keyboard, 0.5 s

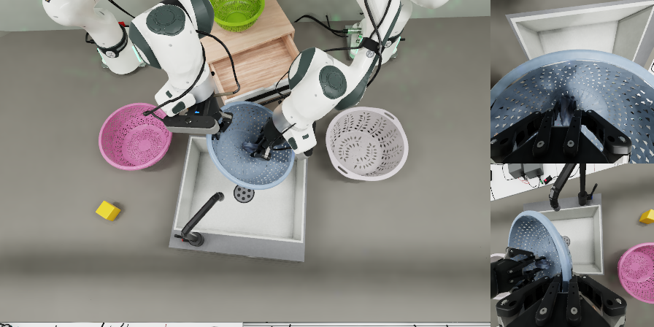R -109 726 347, 12 98 -16, -98 14 12, 12. L 3 811 336, -45 89 -5, -20 -15 -97, 34. Camera 1026, -3 94 34, 100 4 0

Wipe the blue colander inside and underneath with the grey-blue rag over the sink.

R> x12 L> a47 r22 s2 x34
